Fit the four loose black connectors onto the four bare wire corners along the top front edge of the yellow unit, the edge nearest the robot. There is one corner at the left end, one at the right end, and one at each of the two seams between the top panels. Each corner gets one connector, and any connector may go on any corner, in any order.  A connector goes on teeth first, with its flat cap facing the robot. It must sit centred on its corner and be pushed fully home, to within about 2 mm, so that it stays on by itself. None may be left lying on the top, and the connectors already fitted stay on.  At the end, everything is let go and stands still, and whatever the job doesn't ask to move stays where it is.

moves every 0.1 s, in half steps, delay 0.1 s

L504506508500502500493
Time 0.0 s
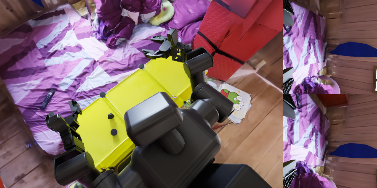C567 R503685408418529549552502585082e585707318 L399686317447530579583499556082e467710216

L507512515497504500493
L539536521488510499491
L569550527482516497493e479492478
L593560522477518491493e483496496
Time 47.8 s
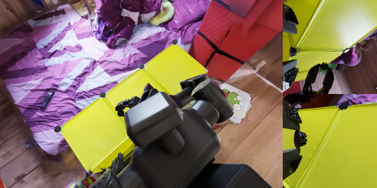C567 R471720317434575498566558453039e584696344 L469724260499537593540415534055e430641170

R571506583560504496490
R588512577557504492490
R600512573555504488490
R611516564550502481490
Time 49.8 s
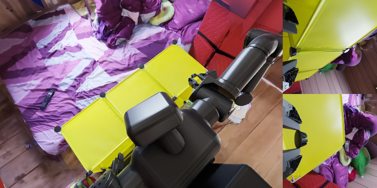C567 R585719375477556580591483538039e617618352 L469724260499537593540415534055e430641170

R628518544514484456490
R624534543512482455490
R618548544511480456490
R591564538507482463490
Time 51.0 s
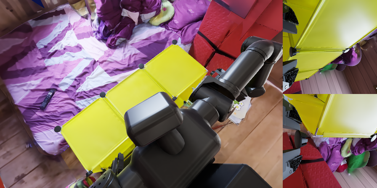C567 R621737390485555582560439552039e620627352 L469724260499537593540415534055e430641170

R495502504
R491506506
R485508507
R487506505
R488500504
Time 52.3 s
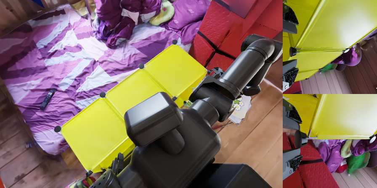C567 R617738393486555582560439552039e619625352 L469724260499537593540415534055e430641170

R486498512
R489498509
R491498509
R491498509
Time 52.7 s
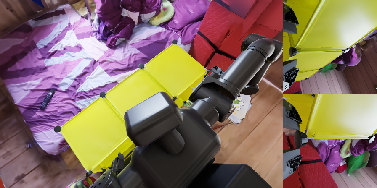C567 R616738394486555582560439552039e619625353 L469724260499537593540415534055e430641170

R490498510
R490498510
R491500509
R493500507
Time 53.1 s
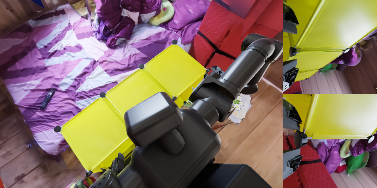C567 R615738395485555582560439552039e619624353 L469724260499537593540415534055e430641170

R491500509
R500500500
hold
hold
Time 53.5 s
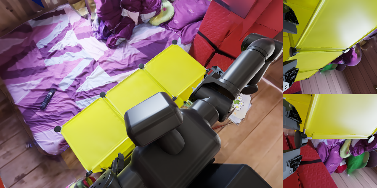C567 R615738395485555582560439552039e619624353 L469724260499537593540415534055e430641170

hold
hold
R501500498498500499490
R503500495
R503500495
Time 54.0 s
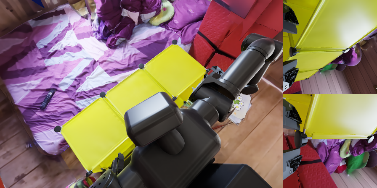C567 R615738395485555582560439552039e619624353 L469724260499537593540415534055e430641170

R502500497
R502500497
R502500497
R502500497
R502500497
R502500497
hold
R498500503
R494500508
R494500505500500500517
R497500505500500500517
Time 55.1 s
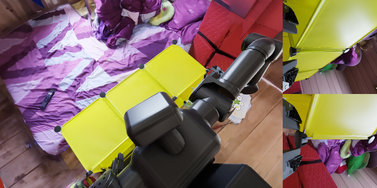C567 R615738395486556582560439552040e619624353 L469724260499537593540415534055e430641170

R497500505500500500515
R497500505502500501507
R500496493
R504492483
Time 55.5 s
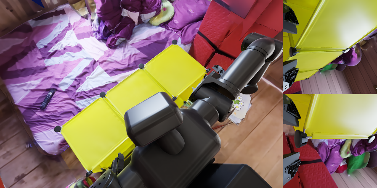C567 R615738395486555582560439552055e619624353 L469724260499537593540415534055e430641170

R512480469
R513470458
R522450469
R528436481
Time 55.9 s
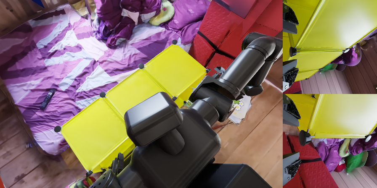C567 R617733390485555582560439552056e618621353 L469724260499537593540415534055e430641170

R526448499
R516472502
R505488503
R504496501
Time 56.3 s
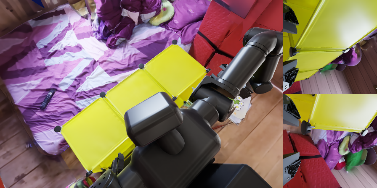C567 R621724389485555582560439552056e616615353 L469724260499537593540415534055e430641170

hold
hold
hold
hold
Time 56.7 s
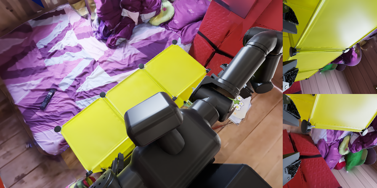C567 R621723389485555582560439552056e616615353 L469724260499537593540415534055e430641170

hold
hold
hold
hold
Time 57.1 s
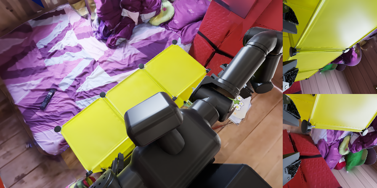C567 R621724389485555582560439552056e616615353 L469724260499537593540415534055e430641170

hold
hold
hold
hold
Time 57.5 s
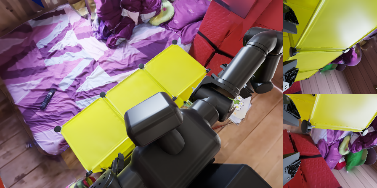C567 R621724389485555582560439552056e616615353 L469724260499537593540415534055e430641170

done
